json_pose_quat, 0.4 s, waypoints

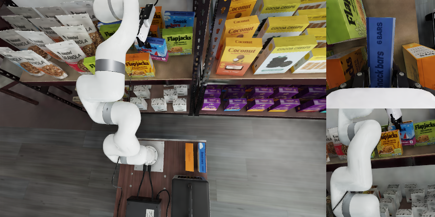R 537 -71 793, 7 -16 -98, -96 24 -11, 34. Camera 0 -250 1346, 32 16 -93, 5 -99 -15
{"arm": {"position": [0.537, -0.071, 0.793], "rotation": [0.019, 0.610, -0.787, 0.085], "gripper": 0.034}}

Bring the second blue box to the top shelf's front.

{"arm": {"position": [0.498, -0.168, 0.789], "rotation": [0.014, 0.605, -0.791, 0.090], "gripper": 0.028}}
